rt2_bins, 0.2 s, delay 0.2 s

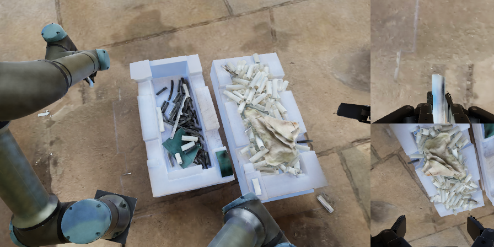R 374 -339 594, 48 1 -88, 1 100 2, 88. L 564 587 128, -1 -1 -100, -46 89 -1, 19. Camera 107 15 1056, 33 7 -94, 20 -98 0

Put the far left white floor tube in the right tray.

0 128 128 128 128 128 128 0 132 98 160 125 129 114 255
